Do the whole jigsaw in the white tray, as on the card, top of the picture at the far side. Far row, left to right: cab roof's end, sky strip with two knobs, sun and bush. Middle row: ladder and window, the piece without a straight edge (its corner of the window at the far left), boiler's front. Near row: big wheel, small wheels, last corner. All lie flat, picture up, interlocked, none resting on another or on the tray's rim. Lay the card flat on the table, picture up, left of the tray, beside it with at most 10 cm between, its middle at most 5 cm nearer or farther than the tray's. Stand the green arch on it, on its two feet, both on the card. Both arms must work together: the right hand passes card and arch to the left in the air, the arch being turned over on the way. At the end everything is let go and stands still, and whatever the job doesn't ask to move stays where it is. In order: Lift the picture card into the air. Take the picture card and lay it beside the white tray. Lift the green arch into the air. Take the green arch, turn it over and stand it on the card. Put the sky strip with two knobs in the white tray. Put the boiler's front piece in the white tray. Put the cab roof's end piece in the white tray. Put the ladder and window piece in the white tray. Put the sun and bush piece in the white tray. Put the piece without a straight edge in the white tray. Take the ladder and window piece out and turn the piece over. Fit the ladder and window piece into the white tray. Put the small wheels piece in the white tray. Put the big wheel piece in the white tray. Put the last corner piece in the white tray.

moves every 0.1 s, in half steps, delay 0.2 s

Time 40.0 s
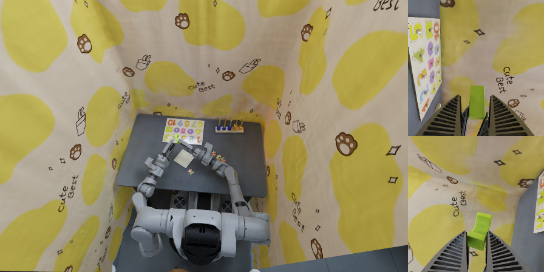C557 R465805435416483551499595530032e548795314 L456807432541493591488401498047e432798274

hold
L500498504
L503498508500496502500
L507496517498492502500
L512498525496490504500
L510498529498492504500
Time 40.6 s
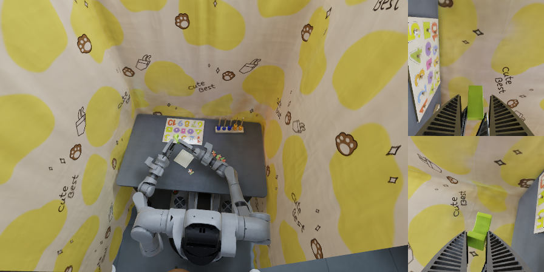C557 R465805435416483551499595530032e548795314 L456806433540493591488401498047e433798274

L508496531500494502500
L508498529
L508502527
L503504520e485500513
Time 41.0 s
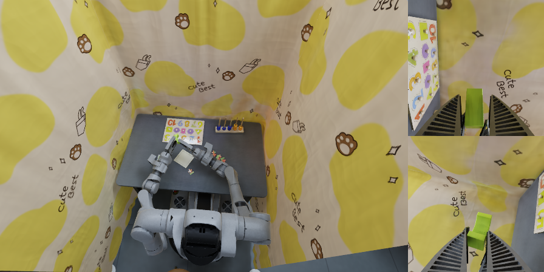C557 R465805435416483551499595530032e548795314 L459805437537494593490401498047e437799276

L501504516e483498507
L494504506498498500495
L496502502498498500495
L498500502500498500490
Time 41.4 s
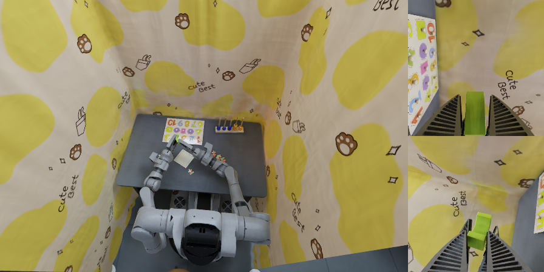C557 R465805435416483551499595530032e548795314 L460805442536495593490401498047e436800279

L500502500500498500490
L500502500500500500490
L500502500500500500490
L500502500500500500490
